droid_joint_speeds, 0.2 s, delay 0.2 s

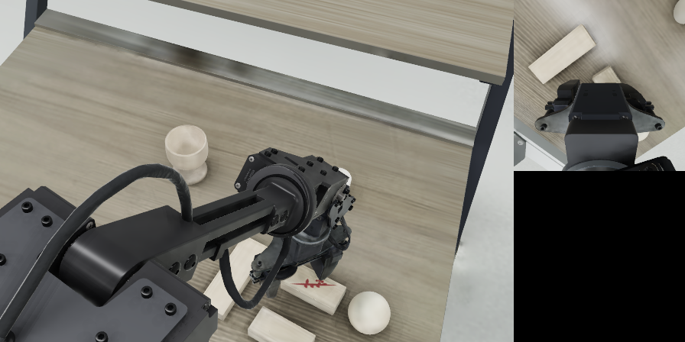R joints -13 5 33 5 52 -63, 264 -48 40, 1 7 -100, 73 -68 -4, 48. Camera -20 -124 593, 56 23 -80, 38 -92 0

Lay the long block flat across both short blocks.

[0.13, -0.07, 0.09, -0.04, -0.06, 0.77, 0.14]
